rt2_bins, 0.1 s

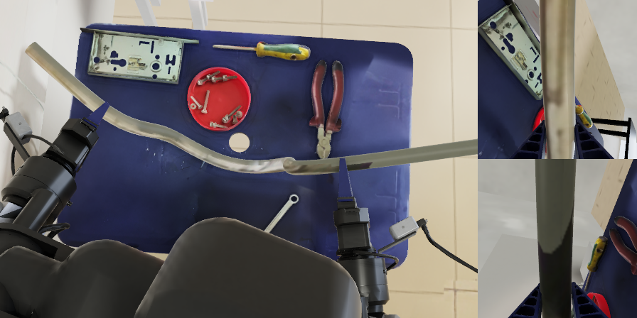R 332 -112 161, 92 38 -6, 3 -24 -97, 27. L 266 309 169, 87 2 -50, 48 -30 82, 26. Camera 130 2 1147, 15 6 -99, 37 -93 0

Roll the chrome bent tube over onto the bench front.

0 127 128 126 129 125 128 255 128 128 127 130 124 128 255
